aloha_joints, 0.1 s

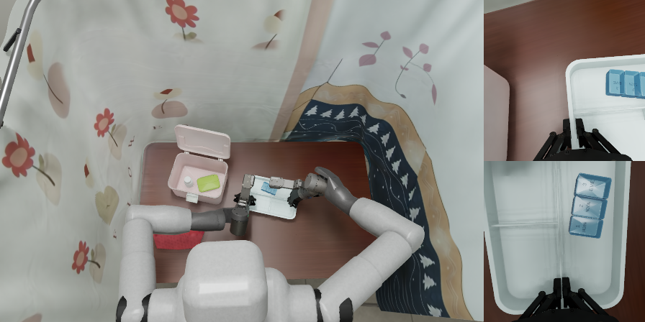R joints 73 55 -109 -89 36 31 37, 393 -236 41, 5 24 -97, 97 -24 -1, 2. L joints -61 13 106 -91 -107 -2 64, 420 -58 47, 62 -16 -77, -25 -97 0, 8. Camera 30 -14 1355, 38 -2 -92, -3 -100 1
[-1.057, 0.221, 1.859, -1.585, -1.868, -0.027, 1.113, 0.11, 1.279, 0.967, -1.900, -1.551, 0.628, 0.546, 0.646, 0.03]

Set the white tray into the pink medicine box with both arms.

[-1.120, 0.269, 1.817, -1.692, -1.913, 0.007, 1.175, 0.00, 1.359, 1.010, -1.884, -1.638, 0.627, 0.618, 0.696, 0.00]
